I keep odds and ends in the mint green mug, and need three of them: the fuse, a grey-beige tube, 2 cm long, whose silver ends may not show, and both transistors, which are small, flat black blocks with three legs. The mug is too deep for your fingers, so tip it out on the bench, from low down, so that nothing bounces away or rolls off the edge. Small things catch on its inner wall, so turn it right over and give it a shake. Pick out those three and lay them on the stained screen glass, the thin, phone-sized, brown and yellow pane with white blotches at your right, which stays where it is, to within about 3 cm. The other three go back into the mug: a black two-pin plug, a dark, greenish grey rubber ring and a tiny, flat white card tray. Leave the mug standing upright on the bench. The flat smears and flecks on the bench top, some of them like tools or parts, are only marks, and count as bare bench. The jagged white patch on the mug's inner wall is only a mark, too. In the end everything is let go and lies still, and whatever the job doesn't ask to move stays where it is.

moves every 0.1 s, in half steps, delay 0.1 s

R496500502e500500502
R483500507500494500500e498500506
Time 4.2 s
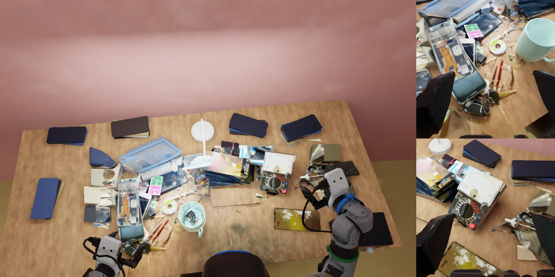C563 R578713321466556575590497543082e583710259 L444717279529558576594498466082e447714219

R463500513502486500500e495498514
R440498521504476500500e492498521
R420498524504468500500e490496527
R402496527504460500500e487494535
R384496523504454500500e483492539
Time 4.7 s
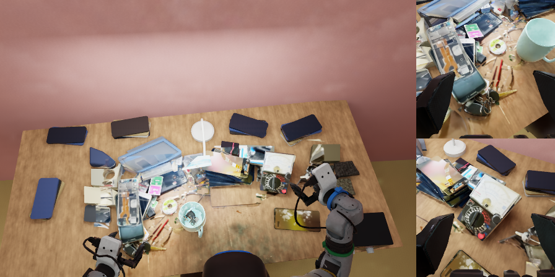C563 R568712325456555571583495555082e581709262 L444717279529558576594498466082e447714219

R368496518504450500500e481490545
R355494507506446498500e476488546
R346494496506442498500e474484548
R339492482506440498500e472480550
R338494467504440498500e470474550
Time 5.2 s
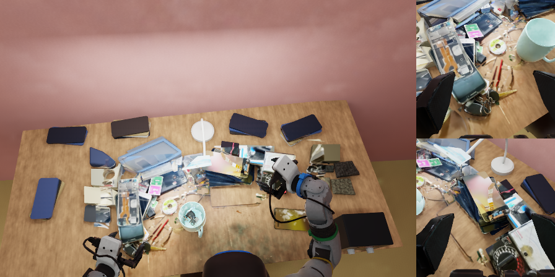C563 R538710329433553552556491582082e576706272 L444717279529558576594498466082e447714219

R341496452504440496500e466472550
R348500438502440494500e464468547
R359506425501442492500e462464545
R374512416499446492500e463460541
R390520411495450490500e461460537
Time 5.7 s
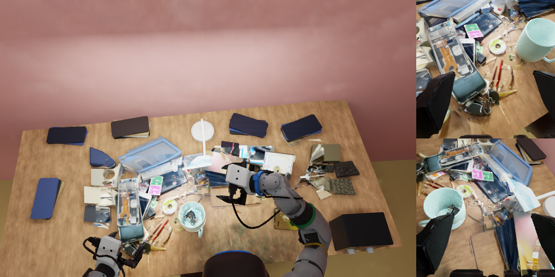C563 R505710318419555521515486598082e569699283 L444717279529558576594498466082e447714219

R409526409493456487500e461456533
R427530412493462483500e462454529
R444536417493468481500e462454525
R460538427492474479500e462456521
R475540438492482477500e467456517
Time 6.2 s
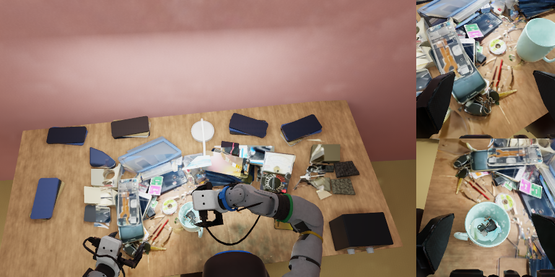C563 R487716300425566495483489598082e561689290 L444717279529558576594498466082e447714219

R486540449494488477500e469458514
R495538460496494478500e471460510
R500534470498498480500e475464506
R506530478497500482500e478466504
R507524487499502484500e482472503
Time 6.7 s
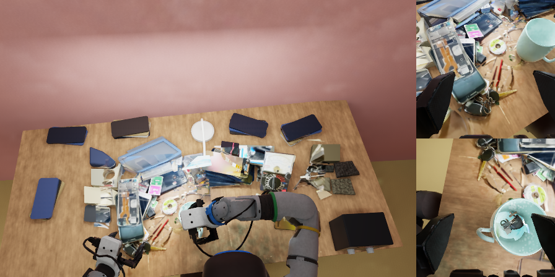C563 R486726290439578487473495596082e554681292 L444717279529558576594498466082e447714219

R504518494499504488500e484476501
R502510498501504492500e486482501
R498502502e492488499
R494496502e494492500
R492492501
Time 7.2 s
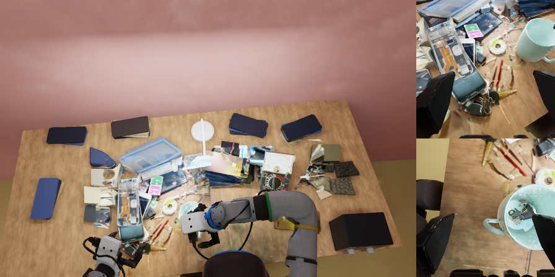C563 R489731288447584488474498597082e552677293 L444717279529558576594498466082e447714219

R490490501
R490488503
R490488503
R492490503
R494492502
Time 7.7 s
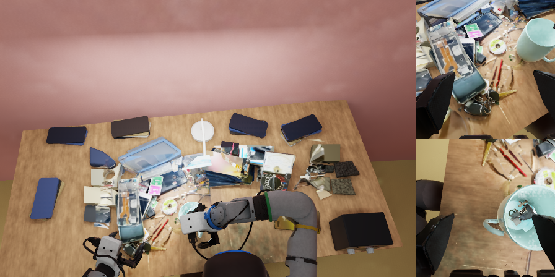C563 R489730288447584488475498597082e552676293 L444717279529558576594498466082e447714219

R496494502
hold
hold
hold
hold
R498504498500502496460
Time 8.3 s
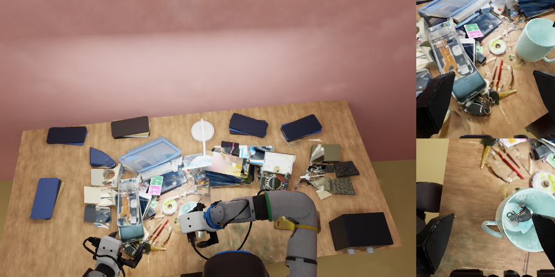C563 R488729288446583488475497597082e551676293 L444717279529558576594498466082e447714219

R498506496500506496460
R496514494501512490460
R497518492501516488460
R495526488501518486463
R497528492501520486480
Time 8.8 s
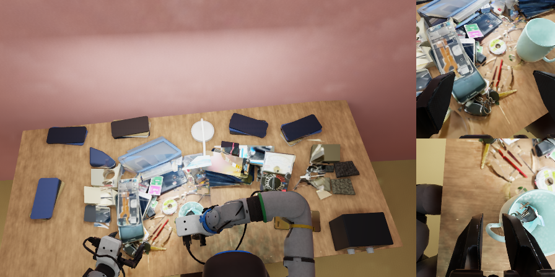C563 R486731287449586492481497598011e548678293 L444717279529558576594498466082e447714219

R499544492501514490500
R504560496501510492500
R510572501500506494500
R510572505
R519556510502508502500e525548494
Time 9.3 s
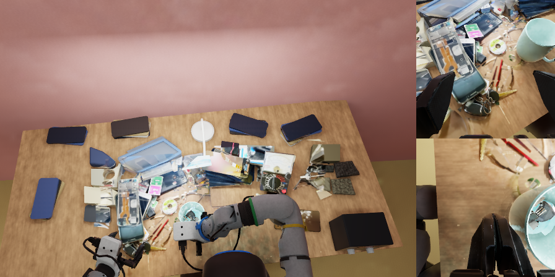C563 R486742285453588496489499599000e545684293 L444717279529558576594498466082e447714219

R529540508502512506500e541542493
R539520511503514508500
R537506515505514510500
R539502515503514510500
R537502517501514510500
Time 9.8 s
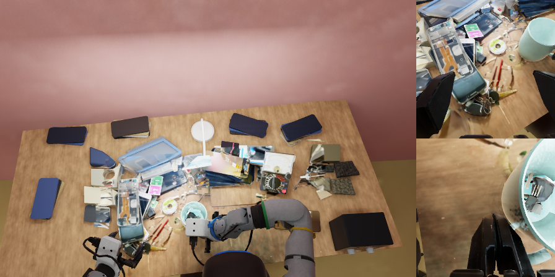C563 R493748288449586503502498600000e554691291 L444717279529558576594498466082e447714219

R537500515501514510500
R535498513501514510500
R539490495501508508500
R542484481502504506500
R540484473503504514540
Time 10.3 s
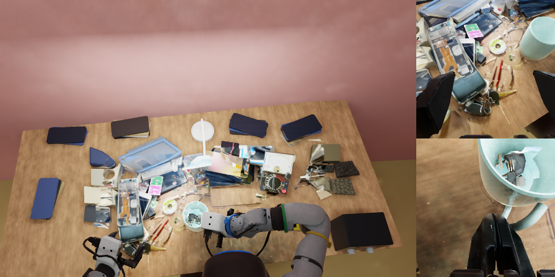C563 R503748292445583510514497599000e566691287 L444717279529558576594498466082e447714219

R534484473504508524540
R523486486511516539539
R514486495514520549519
R510486501518522556506
R510484503520522558500
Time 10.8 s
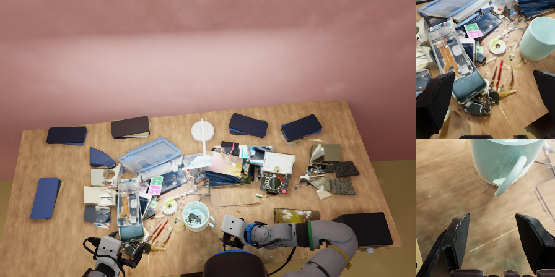C563 R511746291430567525530497595049e581693275 L444717279529558576594498466082e447714219

R510484505520524558500
R514484505518524558500
R514486503518524556500
R516486503518524554500
R512486501515518541500
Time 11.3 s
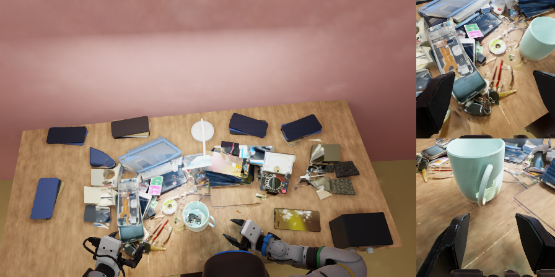C563 R515745294418530548551502586049e586702261 L444717279529558576594498466082e447714219

R512490497510512529500
R505494492503504516500
R501500486499500508500
R497502484
R495504482
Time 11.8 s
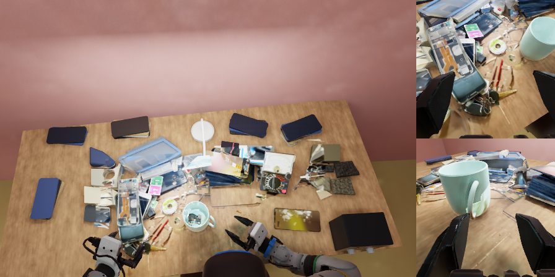C563 R517742296419512557558504581049e585707257 L444717279529558576594498466082e447714219

R496504480496496502500
R495506482496496502500
R495504484
R497504488
R499502492
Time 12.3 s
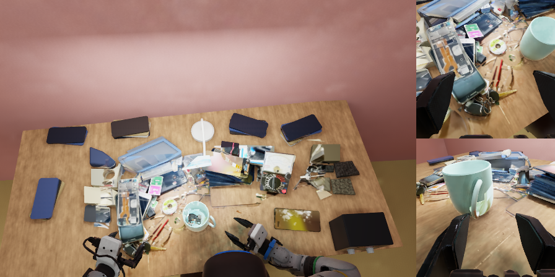C563 R516743295418512556557506582049e585708257 L444717279529558576594498466082e447714219

R498500496
hold
hold
hold
R496504500498502500485
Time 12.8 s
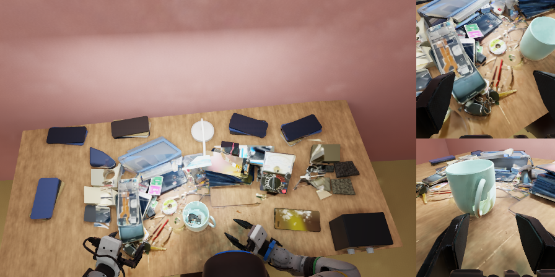C563 R516743294418512556556506582049e584708256 L444717279529558576594498466082e447714219

R490506499498504504485
R478510496495508510491
R470512496495512514500
R468514500497514514500
R466514501497514514500
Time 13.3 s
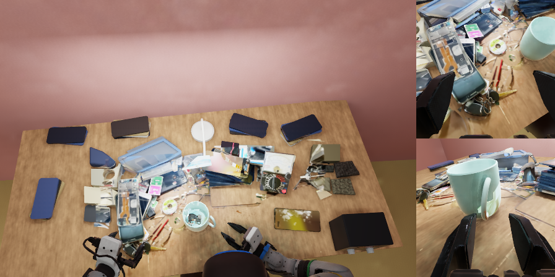C563 R511745293420509559560513579034e581713255 L444717279529558576594498466082e447714219

R467512511497512510500
R467508517499508508500
R468506526
R469506532
R478504526
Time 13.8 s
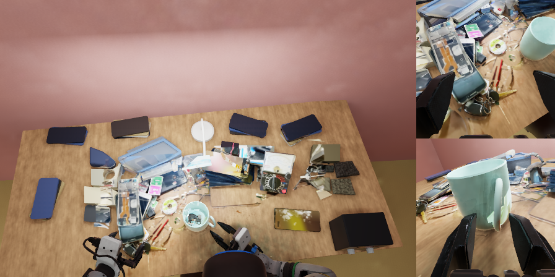C563 R503746295423503564563518575034e574719255 L444717279529558576594498466082e447714219

R482504521
R491502511
R495500508
R498498506500502500466
R498498506500502500466
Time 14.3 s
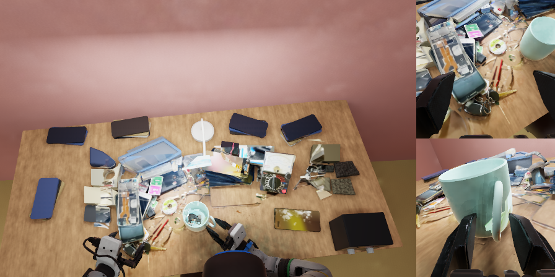C563 R500747297423504564564518575027e571721257 L444717279529558576594498466082e447714219

R498498506500502500480
R496498502500500502492
R498498502500500502492
R500498502500500500492
R498490500
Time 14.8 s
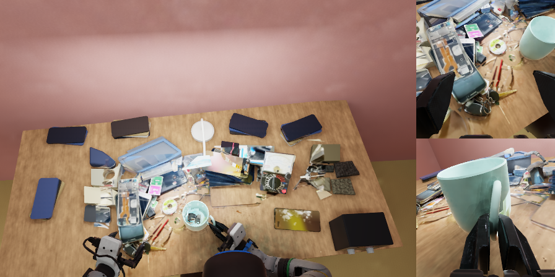C563 R500747298424505565564518575008e571720257 L444717279529558576594498466082e447714219

R498482500
R500468500
R498454500
R494452498501498508492
R492456497501498508492
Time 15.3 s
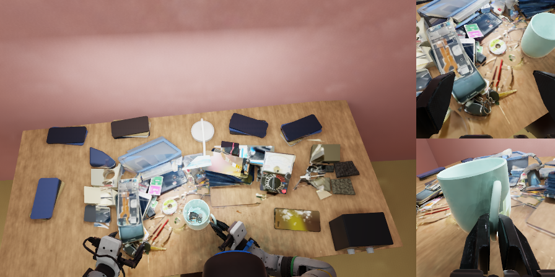C563 R501744298424508565565517574008e573719258 L444717279529558576594498466082e447714219

R494472498502498506492
R496478500504500506492
R494484500504500506492
R496484500504500506492
R496486500504498506492
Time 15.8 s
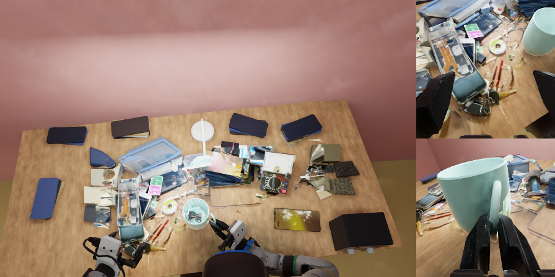C563 R501742298424508565565518574008e575717259 L444717279529558576594498466082e447714219

R496484500504498506492
R496486500504498504492
R498490500
R498494500
hold
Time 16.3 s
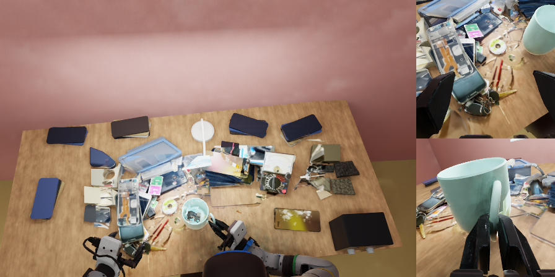C563 R500740298424505565564518574008e575717259 L444717279529558576594498466082e447714219

hold
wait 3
R508498503502498494492
R516496503507494488492
R534490507514486475492
R545486510519478465492
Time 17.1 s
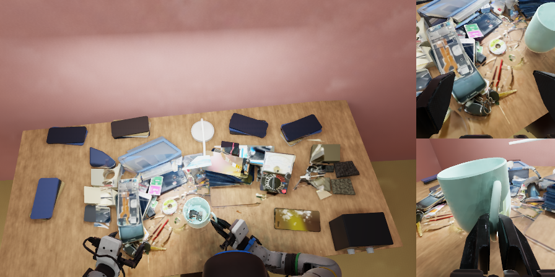C563 R503739299423506563563512577008e577714260 L444717279529558576594498466082e447714219

R559482513526472454492
R565478513528468450492
R571478516530466446492
R575478518532466446492
R571480519534466446492
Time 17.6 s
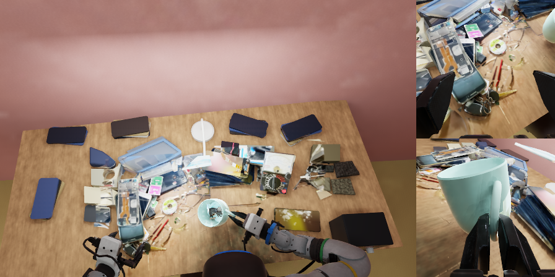C563 R517734302415525546540474588008e587695264 L444717279529558576594498466082e447714219

R566482523538466447492
R554486526542460451492
R548492528544456451492
R540496529546452453492
R538496533548452454492
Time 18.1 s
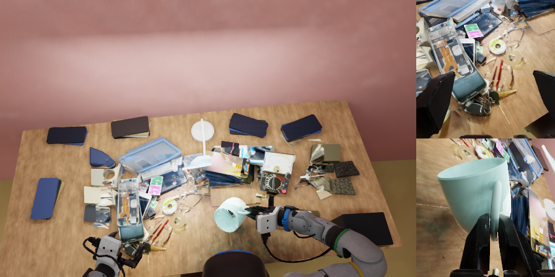C563 R528732304416548525491442581008e590682264 L444717279529558576594498466082e447714219

R536496533548452456492
R533496535547452458492
R532494533549452460492
R528492532549452462492
R520490526548448470492
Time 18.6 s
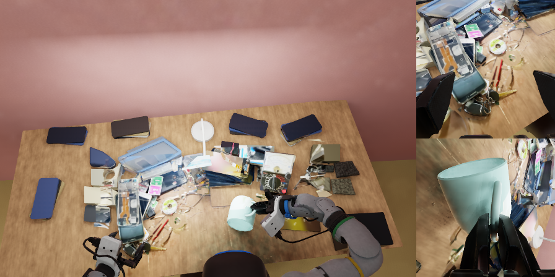C563 R533732306428569508440432543008e587680269 L444717279529558576594498466082e447714219

R512488521548446476492
R507486515546444481492
R501484512545442485492
R495482510543440489492
R495482510543440491492
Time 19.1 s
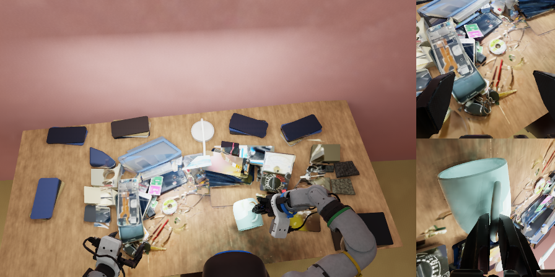C563 R534733303441581497420441485008e585680273 L444717279529558576594498466082e447714219

R495482510545440491492
R491482509545438493492
R491482509544440499492
R491482511544442507492
R495486512545446516492
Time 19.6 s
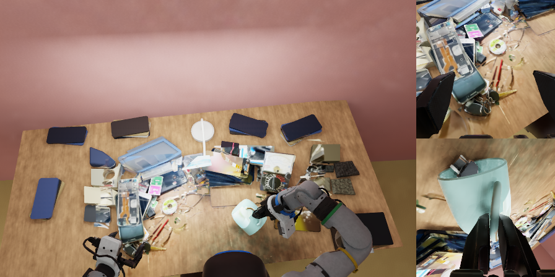C563 R533733300452587491438459433008e583679275 L444717279529558576594498466082e447714219

R497488514544446523492
R497490514544446527492
R497492512544446527492
R497496508542452529492
R496498506536458533492
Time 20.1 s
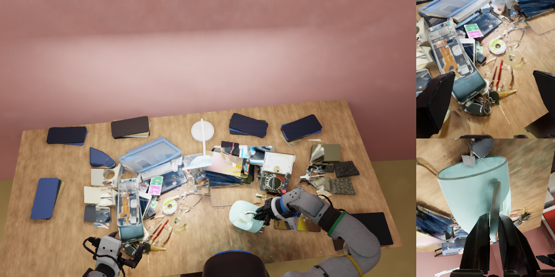C563 R534733299444582493477476406008e586678271 L444717279529558576594498466082e447714219

R492502501525470544492
R496512500516482547492
R496508506514492549492
R495508512512498549492
R495508514508506549492
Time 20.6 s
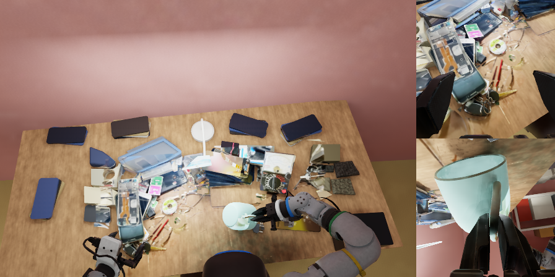C563 R531734297423563490504489401008e585677273 L444717279529558576594498466082e447714219

R497506516506510547492e489556515
R502498520504516546492e489554509
R508492521504518546492
R513480519504520546492
R512466523509518543492
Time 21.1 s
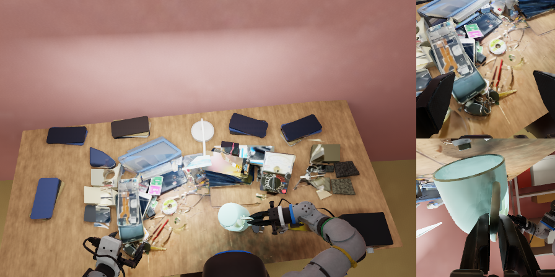C563 R529738296406533493502486401008e583689274 L444717279529558576594498466082e447714219

R510458527513516535492
R510462527514514525492
R510452523513510513492
R511438519512506507492
R509468517512506505492
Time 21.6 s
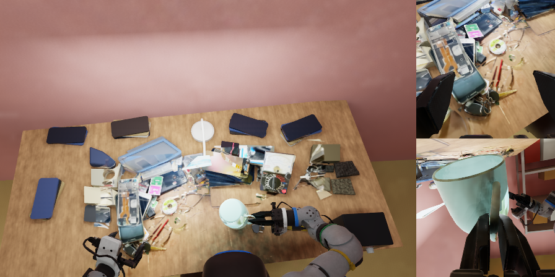C563 R530732297401516500498486401008e583694272 L444717279529558576594498466082e447714219

R505512508508504503492
R507500511508504503492
R514462521512506501492
R511474519512506503492
R505512512510506503492
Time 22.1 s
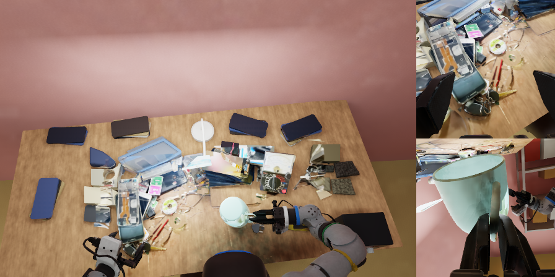C563 R530730297401515499499487401008e584692272 L444717279529558576594498466082e447714219

R507520515500506502492
R512500525494510500492
R508484533470514500492
R502480532452514498492
R499480534430518497492
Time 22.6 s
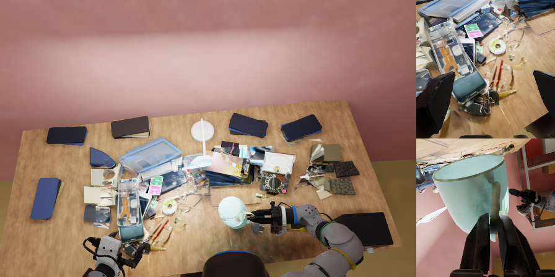C563 R529732299401516499496472404008e583692273 L444717279529558576594498466082e447714219

R497480536416520498492
R495484534408524499492
R494486532406526503492
R492490527405530507492
R488492529405532509492e476490526
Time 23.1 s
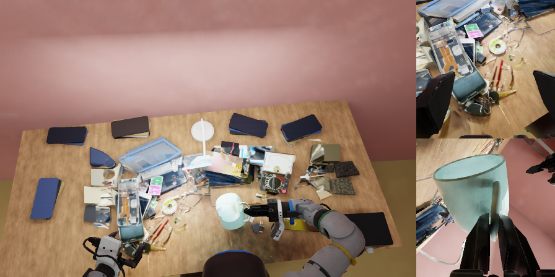C563 R526731303402521498484419444008e581686278 L444717279529558576594498466082e447714219

R488494529407536511492e476494524
R488494531407538511492
R488494527407540515492
R482490529408542519492
R474486524412546525492
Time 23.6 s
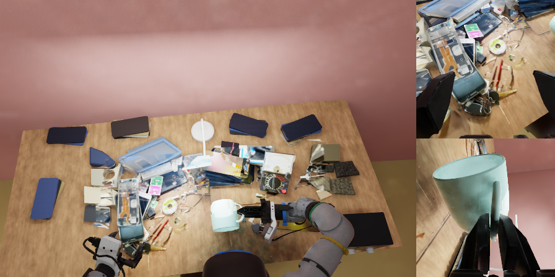C563 R521733303402518503483403519008e576686282 L444717279529558576594498466082e447714219

R472488522412548527492
R469490518414548527492
R467494517413548529492
R465504515415548530492
R463516513417546530492
